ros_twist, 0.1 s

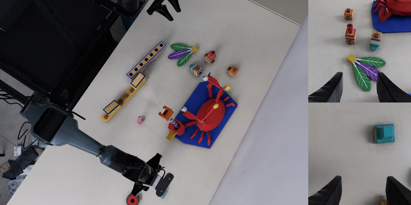R 501 -281 85, 31 -5 -95, -2 -100 5, 51. L 232 279 204, 77 -8 -63, -10 -99 -1, 43. Camera 453 -195 964, -12 18 -98, 84 55 0

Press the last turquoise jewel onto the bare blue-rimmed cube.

right_twist: {linear: {x: 0.069, y: -0.065, z: -0.025}, angular: {x: 0.04, y: -0.05, z: 0.16}}
right_gripper: {position: 0.051}
left_twist: {linear: {x: 0.000, y: 0.000, z: 0.000}, angular: {x: 0.00, y: 0.00, z: 0.00}}
left_gripper: {position: 0.044}
